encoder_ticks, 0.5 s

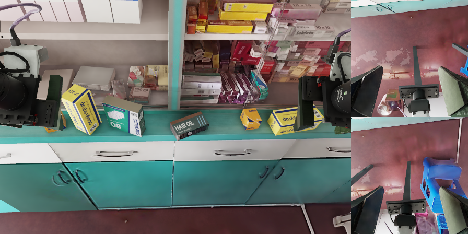R joints -11 86 108 -85 -3 -5, 281 -318 1200, 45 -4 -89, -9 -100 0, 87. L joints 6 86 107 -83 4 9, 291 289 1199, 48 -3 -88, -8 -100 -1, 87. Camera -8 14 1591, 63 -4 -78, -2 -100 3
1925,3024,3276,1081,2014,1990,87,2111,3022,3264,1105,2098,2149,87

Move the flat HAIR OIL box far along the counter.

1943,3053,3211,1207,2123,2156,87,1975,3024,3172,1244,2135,2155,87
